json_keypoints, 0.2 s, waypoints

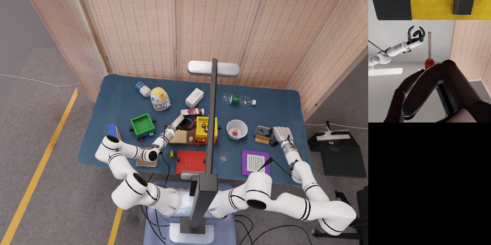R 351 -410 207, 12 41 -90, 99 -3 12, 29, tips -17 92 122, -33 116 147, -32 73 91, -46 74 76, -62 80 65. L 424 -10 218, 0 -99 13, 100 0 -1, 13, tips 15 93 112, 41 109 144, 35 74 84, 48 75 70, 64 78 60. Camera -183 38 1301, 49 1 -87, 4 -100 1
{"right": {"points": [335.6, -459.2, 315.0, 326.4, -409.1, 203.7, 374.6, -410.4, 209.7], "thumb": [-16.9, 92.0, 122.0], "index": [-32.6, 116.4, 147.0], "middle": [-32.2, 73.4, 90.8], "ring": [-45.9, 74.1, 76.3], "little": [-62.1, 79.9, 65.5]}, "left": {"points": [423.9, 109.4, 201.9, 440.6, -9.6, 217.8, 407.1, -9.5, 218.1], "thumb": [14.6, 92.5, 111.8], "index": [41.0, 109.1, 144.2], "middle": [35.4, 74.1, 84.2], "ring": [48.4, 75.4, 69.9], "little": [64.3, 78.5, 60.0]}}

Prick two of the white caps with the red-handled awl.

{"right": {"points": [335.9, -458.8, 315.2, 323.6, -408.7, 203.4, 377.7, -410.1, 210.1], "thumb": [-16.5, 92.7, 120.9], "index": [-32.5, 114.9, 146.5]}, "left": {"points": [414.5, 124.1, 173.9, 423.1, 5.1, 190.0, 403.1, 5.3, 190.2], "thumb": [14.7, 92.5, 112.1], "index": [41.0, 108.8, 144.1]}}
